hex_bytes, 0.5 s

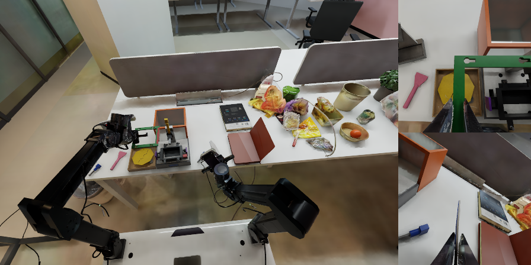R 55 693 445, -14 19 97, 85 -47 22, 3. L -336 601 483, -7 77 64, 99 0 10, 14. Camera 831, -3 77 64, 100 3 0

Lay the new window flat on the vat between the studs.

8C66637D88E59353B3FFF800800800800800800FF9
